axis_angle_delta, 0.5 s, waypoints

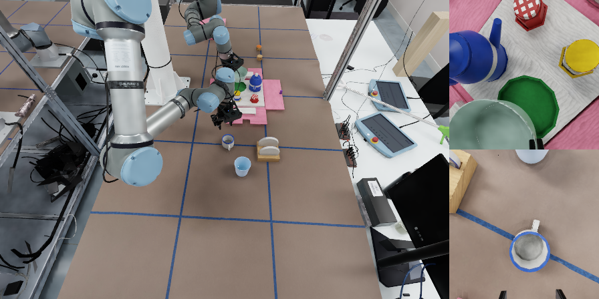R 371 -365 113, 0 0 -100, -90 -44 0, 58. L 393 35 103, 19 20 -96, -68 -68 -27, 5. Camera 401 -1120 1004, -2 56 -83, 100 4 0

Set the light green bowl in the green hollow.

right position: 0.0 0.0 0.0; rotation: -0.27 0.07 0.96 0.1; gripper: 5.8
left position: 0.1 -3.4 -3.0; rotation: 0.33 -0.51 0.79 0.9; gripper: 0.0
